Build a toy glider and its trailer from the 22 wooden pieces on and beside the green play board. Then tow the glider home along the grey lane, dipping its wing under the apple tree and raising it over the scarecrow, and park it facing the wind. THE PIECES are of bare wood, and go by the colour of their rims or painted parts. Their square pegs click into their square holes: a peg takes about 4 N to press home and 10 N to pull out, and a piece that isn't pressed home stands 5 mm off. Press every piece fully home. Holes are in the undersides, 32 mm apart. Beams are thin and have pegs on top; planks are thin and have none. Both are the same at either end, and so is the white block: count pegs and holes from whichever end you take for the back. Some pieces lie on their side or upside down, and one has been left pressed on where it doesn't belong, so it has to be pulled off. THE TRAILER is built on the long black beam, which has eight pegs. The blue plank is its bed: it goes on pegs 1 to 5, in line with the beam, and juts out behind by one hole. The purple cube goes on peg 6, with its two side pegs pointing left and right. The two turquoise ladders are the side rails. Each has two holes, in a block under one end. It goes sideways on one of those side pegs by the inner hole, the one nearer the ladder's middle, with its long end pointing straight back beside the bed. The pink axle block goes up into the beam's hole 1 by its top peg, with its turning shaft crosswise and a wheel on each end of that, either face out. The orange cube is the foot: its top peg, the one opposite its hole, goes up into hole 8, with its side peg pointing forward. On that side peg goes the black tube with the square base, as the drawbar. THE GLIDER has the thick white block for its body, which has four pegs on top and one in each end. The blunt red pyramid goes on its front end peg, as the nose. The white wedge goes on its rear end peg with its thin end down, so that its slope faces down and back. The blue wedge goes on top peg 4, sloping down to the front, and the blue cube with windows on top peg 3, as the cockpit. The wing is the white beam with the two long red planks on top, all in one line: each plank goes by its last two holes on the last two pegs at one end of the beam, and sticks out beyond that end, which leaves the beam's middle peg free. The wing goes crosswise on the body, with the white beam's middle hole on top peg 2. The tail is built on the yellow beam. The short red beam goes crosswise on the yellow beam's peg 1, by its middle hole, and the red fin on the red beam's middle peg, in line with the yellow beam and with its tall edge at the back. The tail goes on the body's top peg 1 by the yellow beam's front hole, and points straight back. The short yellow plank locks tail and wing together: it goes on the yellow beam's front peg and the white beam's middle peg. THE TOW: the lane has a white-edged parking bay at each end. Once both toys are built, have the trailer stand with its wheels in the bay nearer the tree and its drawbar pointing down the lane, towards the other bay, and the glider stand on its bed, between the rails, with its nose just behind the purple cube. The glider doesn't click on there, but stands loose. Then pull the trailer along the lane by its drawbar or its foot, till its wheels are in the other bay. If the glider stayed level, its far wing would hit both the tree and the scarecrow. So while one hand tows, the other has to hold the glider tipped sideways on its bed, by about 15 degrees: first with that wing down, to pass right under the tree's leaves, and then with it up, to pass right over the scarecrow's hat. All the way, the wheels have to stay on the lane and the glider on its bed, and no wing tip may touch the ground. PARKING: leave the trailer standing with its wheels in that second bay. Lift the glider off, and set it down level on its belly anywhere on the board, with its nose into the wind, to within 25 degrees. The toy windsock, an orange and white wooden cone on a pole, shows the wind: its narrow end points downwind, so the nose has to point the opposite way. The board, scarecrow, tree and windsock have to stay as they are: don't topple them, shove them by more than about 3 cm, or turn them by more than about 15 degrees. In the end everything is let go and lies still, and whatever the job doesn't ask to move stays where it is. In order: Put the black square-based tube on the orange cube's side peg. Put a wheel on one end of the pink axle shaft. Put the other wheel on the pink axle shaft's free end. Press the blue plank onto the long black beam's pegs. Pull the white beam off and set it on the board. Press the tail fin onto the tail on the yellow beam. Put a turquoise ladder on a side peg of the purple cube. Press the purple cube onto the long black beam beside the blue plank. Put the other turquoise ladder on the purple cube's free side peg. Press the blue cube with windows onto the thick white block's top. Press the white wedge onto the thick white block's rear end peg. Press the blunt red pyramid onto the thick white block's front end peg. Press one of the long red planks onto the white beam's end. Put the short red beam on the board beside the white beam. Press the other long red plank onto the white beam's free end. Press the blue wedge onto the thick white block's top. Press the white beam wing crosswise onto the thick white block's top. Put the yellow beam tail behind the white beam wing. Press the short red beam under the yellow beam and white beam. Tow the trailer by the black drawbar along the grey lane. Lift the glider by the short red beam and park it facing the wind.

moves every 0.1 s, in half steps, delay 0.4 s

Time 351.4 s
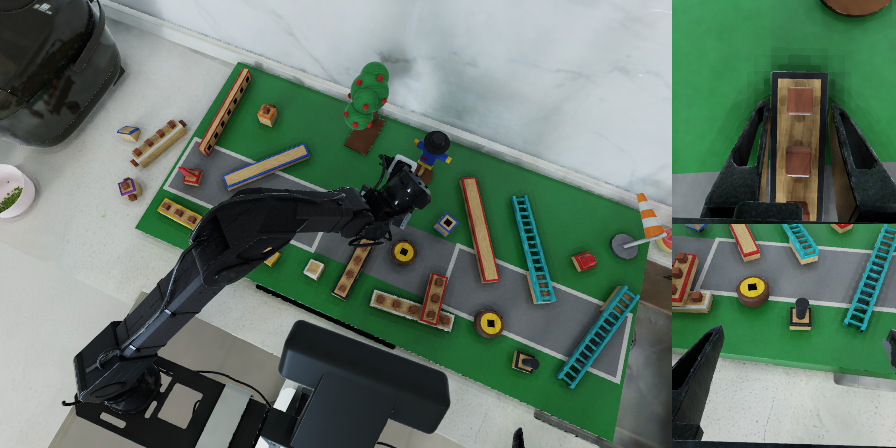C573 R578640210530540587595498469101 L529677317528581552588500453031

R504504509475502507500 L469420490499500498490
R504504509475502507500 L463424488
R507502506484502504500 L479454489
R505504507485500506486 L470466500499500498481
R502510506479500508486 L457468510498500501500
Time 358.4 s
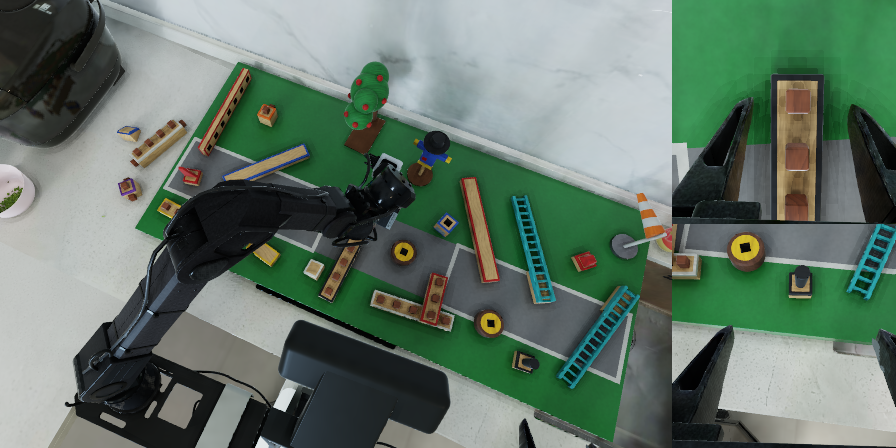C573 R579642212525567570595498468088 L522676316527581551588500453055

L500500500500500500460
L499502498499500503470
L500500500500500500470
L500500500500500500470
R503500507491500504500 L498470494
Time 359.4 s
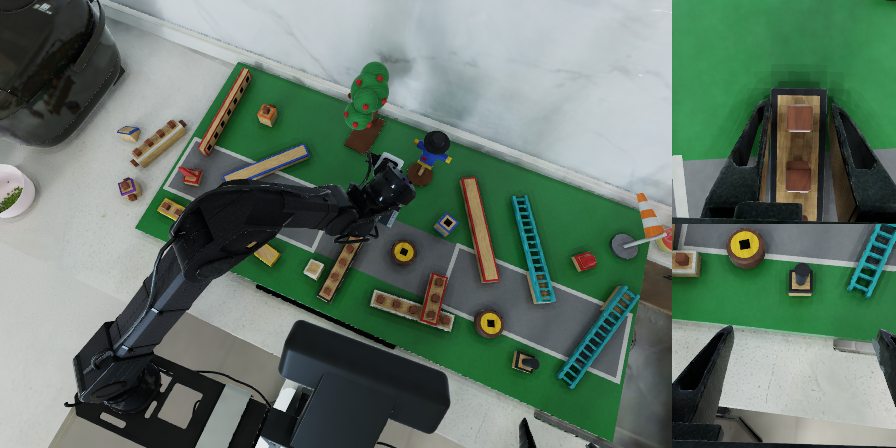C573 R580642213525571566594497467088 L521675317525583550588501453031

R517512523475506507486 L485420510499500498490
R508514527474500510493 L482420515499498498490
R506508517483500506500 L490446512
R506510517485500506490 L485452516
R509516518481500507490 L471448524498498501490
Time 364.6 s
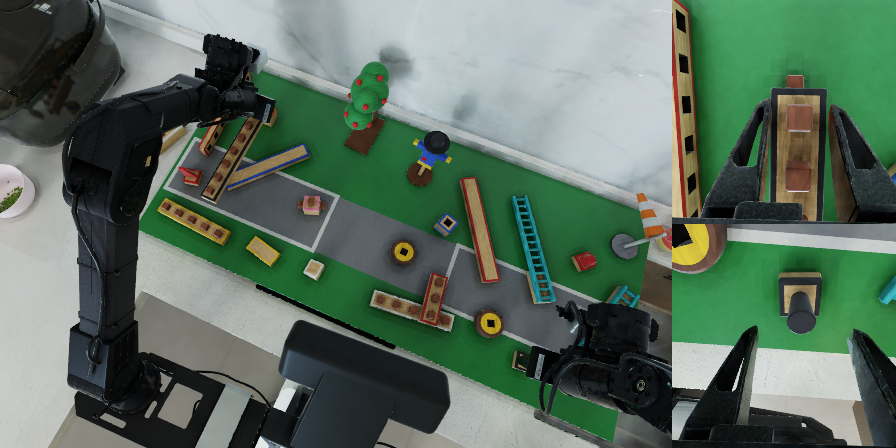C573 R588665233502600501595499467056 L462665367525581553591499458031

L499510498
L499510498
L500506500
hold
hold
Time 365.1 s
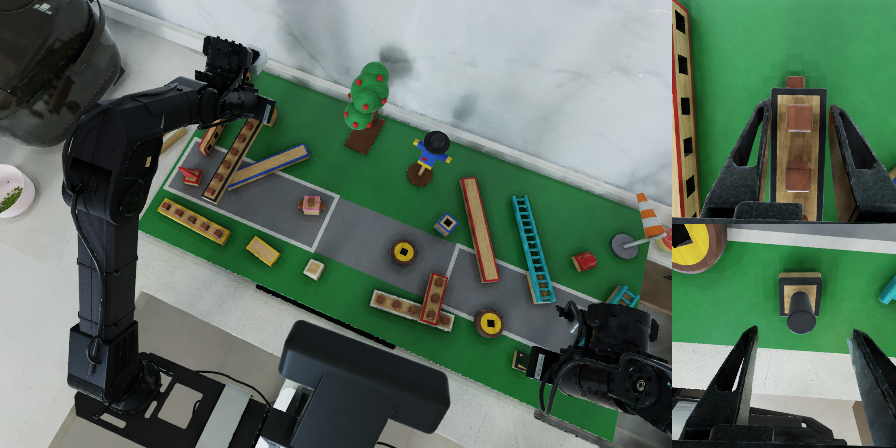C573 R588665233502600501595499467056 L462666367526580554591499458031

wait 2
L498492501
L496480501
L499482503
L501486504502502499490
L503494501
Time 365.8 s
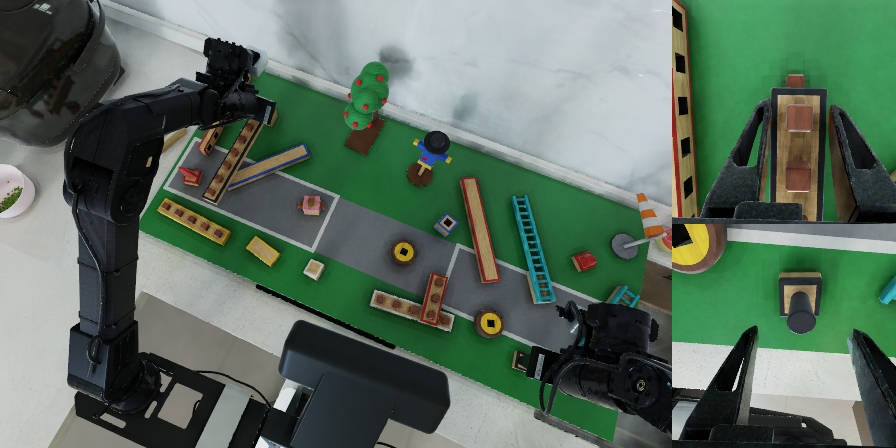C573 R588665233502600501595499467056 L462666367525580554591499458031

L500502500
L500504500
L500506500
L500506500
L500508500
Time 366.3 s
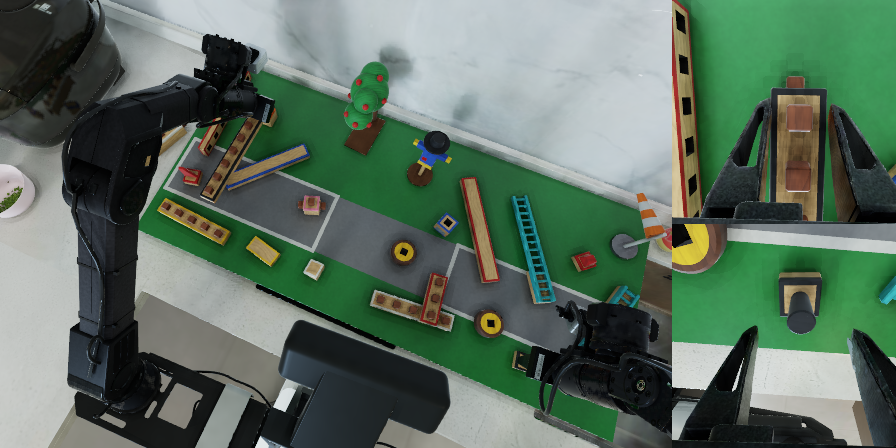C573 R588665233502600501595499467056 L462665367526581553591499457031

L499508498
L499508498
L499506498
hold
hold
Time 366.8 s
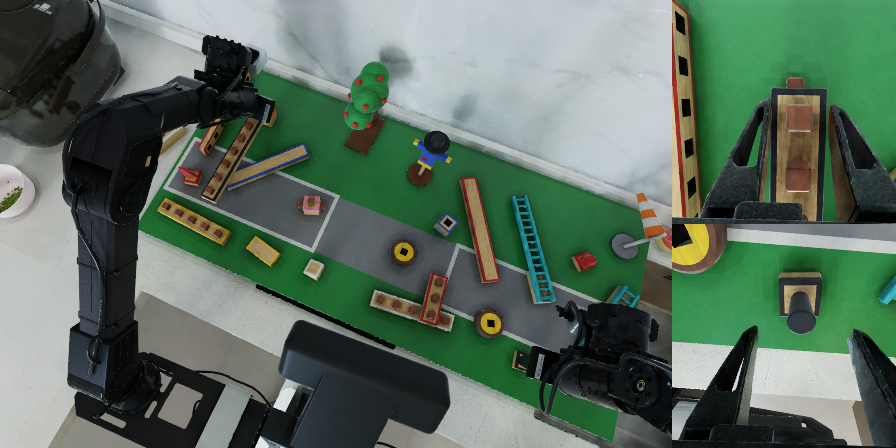C573 R588665233502600501595499467056 L462666367526580554591499457031

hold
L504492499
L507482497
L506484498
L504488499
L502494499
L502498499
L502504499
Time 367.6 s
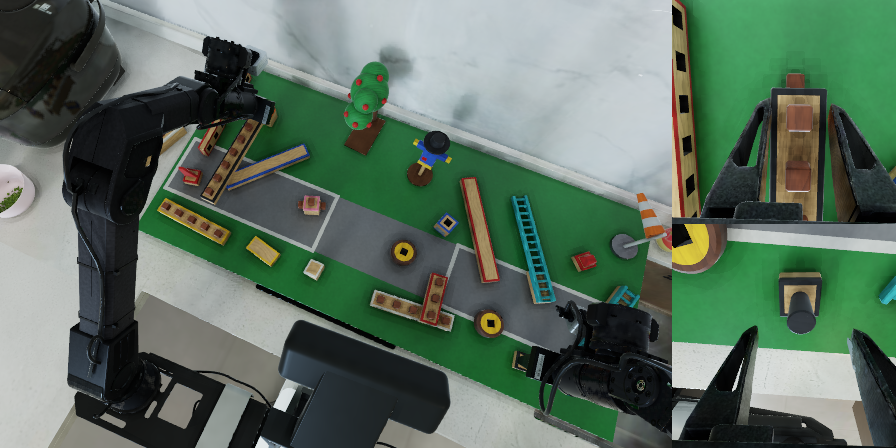C573 R588665233502600501595499467056 L462666367526581553590499457031

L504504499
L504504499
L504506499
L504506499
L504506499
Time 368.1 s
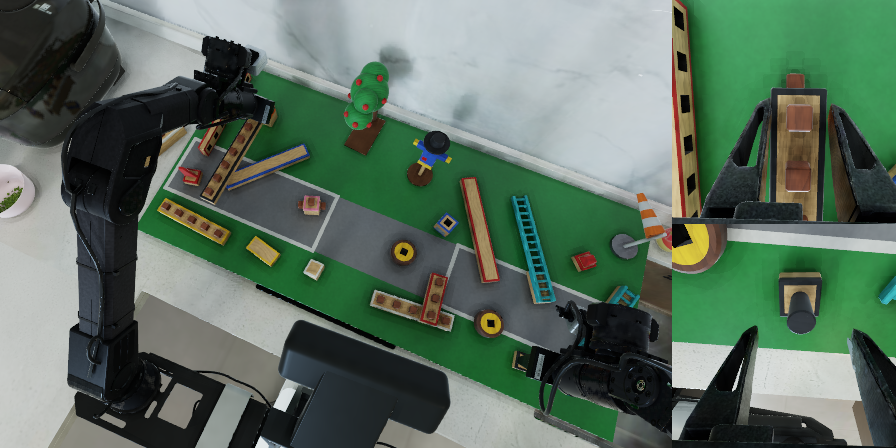C573 R588665233502600501595499467056 L462666366526581553590499457031

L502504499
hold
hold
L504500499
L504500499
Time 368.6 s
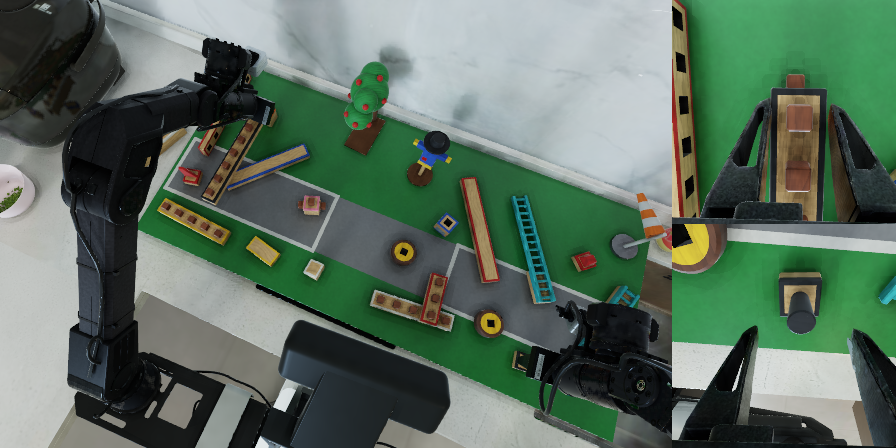C573 R588665233502600501595499467056 L462667367526580554590499457031

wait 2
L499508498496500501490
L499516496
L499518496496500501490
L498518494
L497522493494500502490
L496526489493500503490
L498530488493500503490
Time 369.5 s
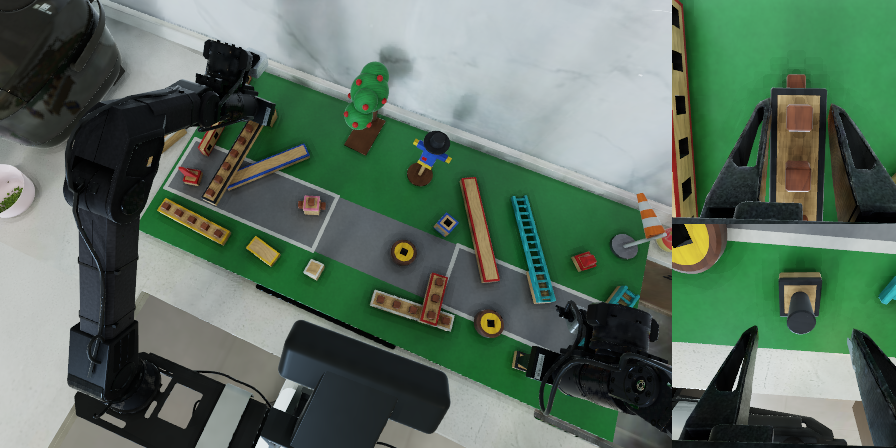C573 R588665233502600501594499467056 L462667367526580553590499457031

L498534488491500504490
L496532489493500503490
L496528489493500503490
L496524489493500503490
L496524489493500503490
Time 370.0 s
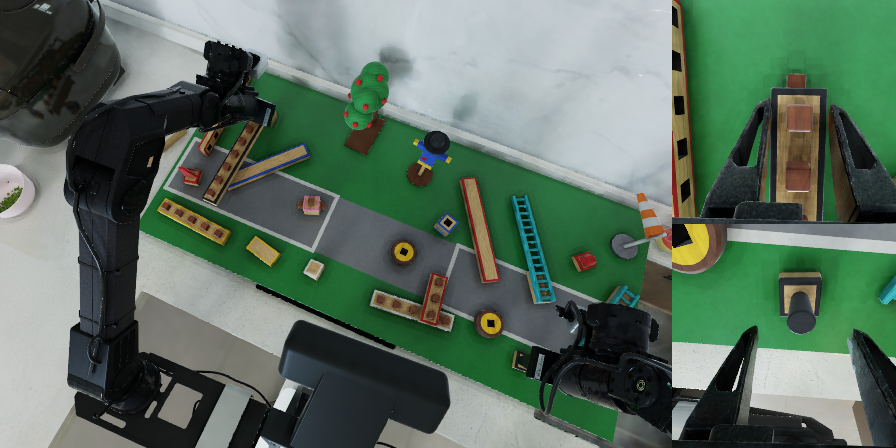C573 R588665233502600501594499467056 L462669367526581553590499457031

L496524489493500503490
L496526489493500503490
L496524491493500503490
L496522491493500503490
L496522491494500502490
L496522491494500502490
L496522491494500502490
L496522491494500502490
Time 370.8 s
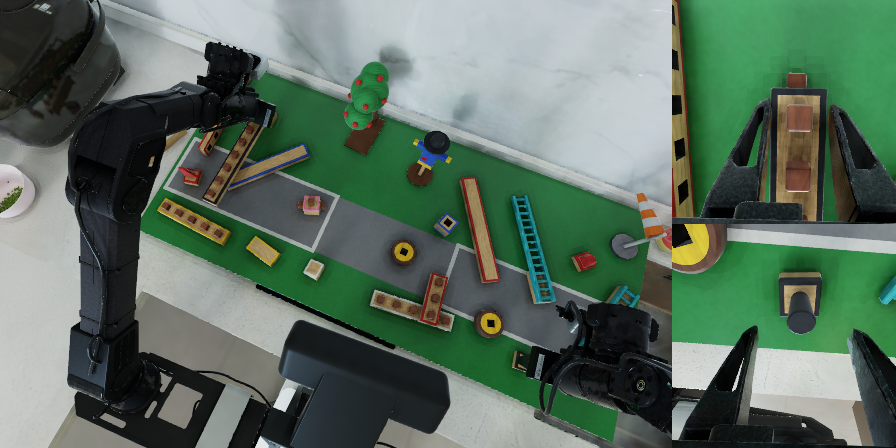C573 R588665233502600501594499467056 L462669367526581553590499457031

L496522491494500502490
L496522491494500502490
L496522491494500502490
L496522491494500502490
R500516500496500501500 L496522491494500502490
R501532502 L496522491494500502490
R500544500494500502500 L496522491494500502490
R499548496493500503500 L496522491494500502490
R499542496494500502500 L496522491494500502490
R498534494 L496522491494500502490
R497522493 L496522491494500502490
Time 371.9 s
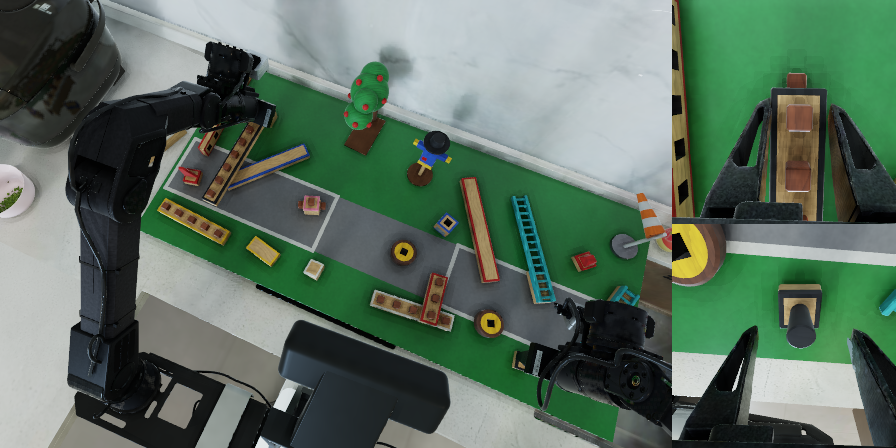C573 R588669234502600501595499467056 L462669367526581553590499457031

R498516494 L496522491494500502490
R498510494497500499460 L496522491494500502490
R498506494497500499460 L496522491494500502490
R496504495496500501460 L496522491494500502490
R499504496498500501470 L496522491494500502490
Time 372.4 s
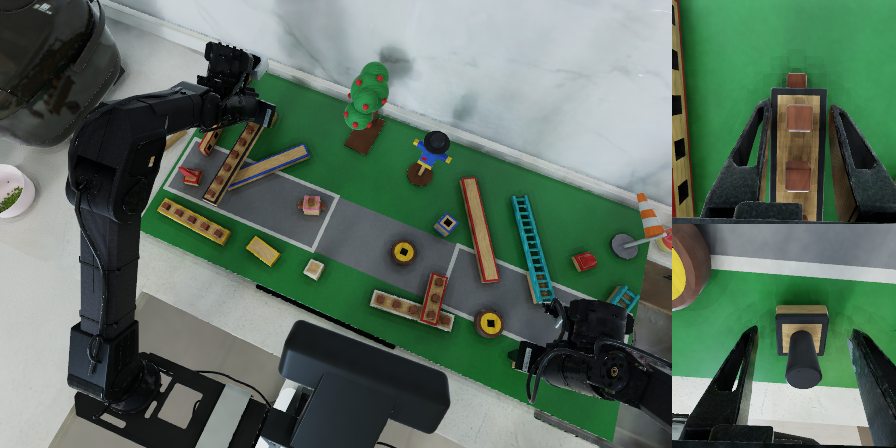C573 R588675234501600500595499468056 L462669367526581553590499457031

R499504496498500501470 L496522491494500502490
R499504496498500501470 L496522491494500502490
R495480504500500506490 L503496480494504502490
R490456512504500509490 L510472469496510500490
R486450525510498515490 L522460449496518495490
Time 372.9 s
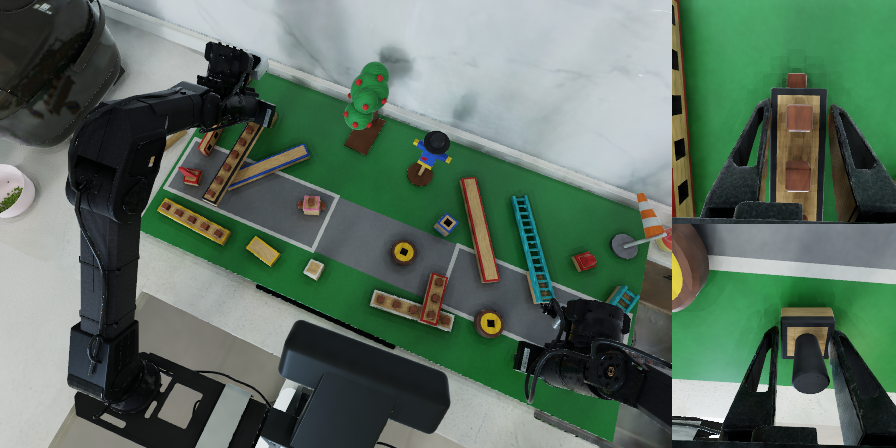C573 R588675234502600499595498468030 L462669367526581553590499457031

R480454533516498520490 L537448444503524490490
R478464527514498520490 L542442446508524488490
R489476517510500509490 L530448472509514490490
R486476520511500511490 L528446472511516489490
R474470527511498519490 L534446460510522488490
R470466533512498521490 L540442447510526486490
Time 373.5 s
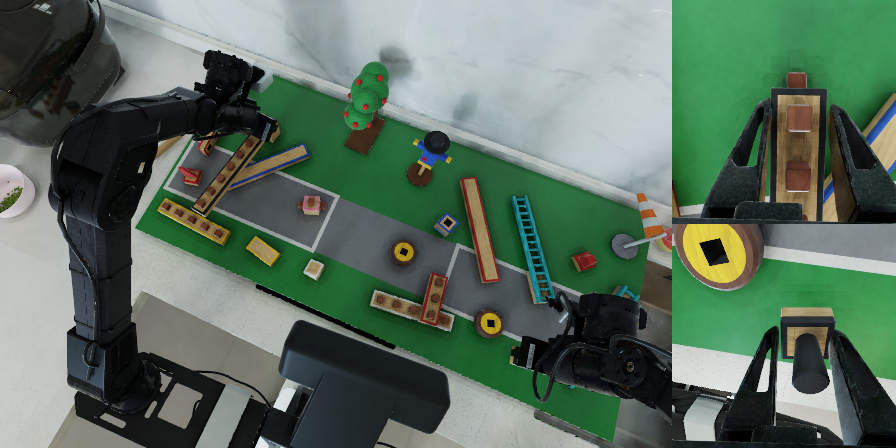C573 R582667238486599504594515470030 L466667354534584543583494445031

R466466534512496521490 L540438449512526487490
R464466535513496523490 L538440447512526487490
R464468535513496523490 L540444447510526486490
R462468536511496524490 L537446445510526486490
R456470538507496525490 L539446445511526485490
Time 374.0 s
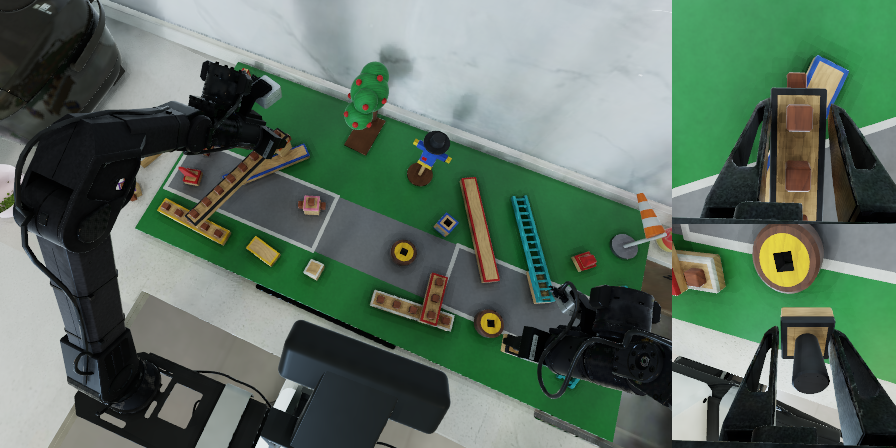C573 R576661244471595511591531472030 L473660342547580537572490431031

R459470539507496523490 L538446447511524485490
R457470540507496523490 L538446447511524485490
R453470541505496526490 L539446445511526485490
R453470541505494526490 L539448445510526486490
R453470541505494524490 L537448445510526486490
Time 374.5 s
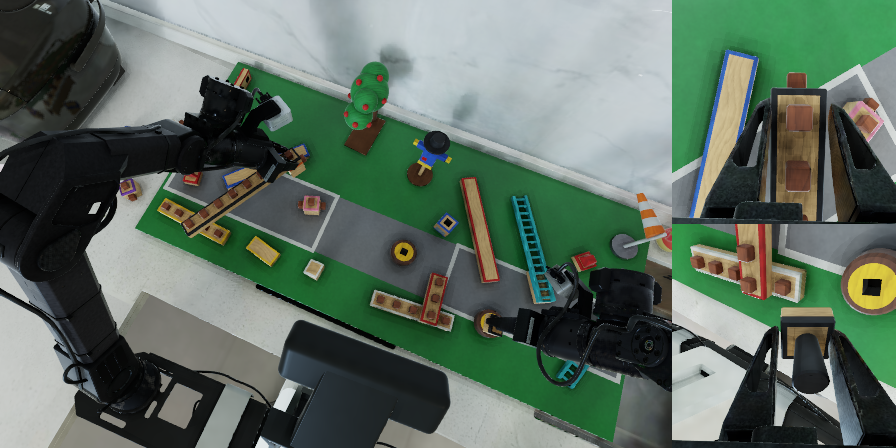C573 R564653254449584518581554478030 L482653325562574525551485416031

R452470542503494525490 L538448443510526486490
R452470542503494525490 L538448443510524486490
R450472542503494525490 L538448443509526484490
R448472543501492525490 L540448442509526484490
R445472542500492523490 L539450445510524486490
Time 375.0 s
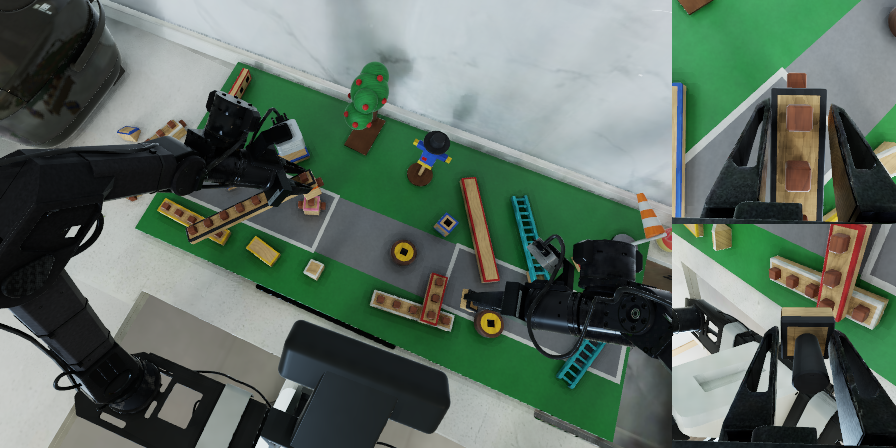C573 R552646263431570517568572483030 L490647310572568511530484406031

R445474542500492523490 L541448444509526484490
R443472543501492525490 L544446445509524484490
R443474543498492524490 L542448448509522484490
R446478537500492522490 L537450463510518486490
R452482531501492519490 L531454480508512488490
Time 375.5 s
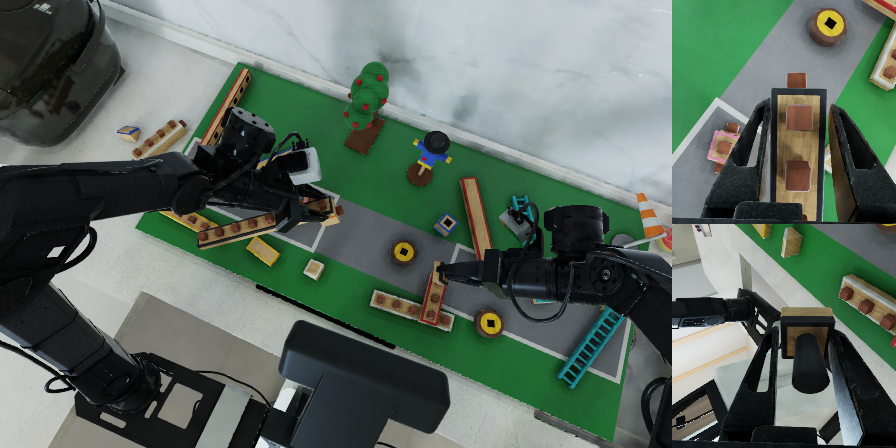C573 R539639273416553513551585486030 L499641294578562496507484402031

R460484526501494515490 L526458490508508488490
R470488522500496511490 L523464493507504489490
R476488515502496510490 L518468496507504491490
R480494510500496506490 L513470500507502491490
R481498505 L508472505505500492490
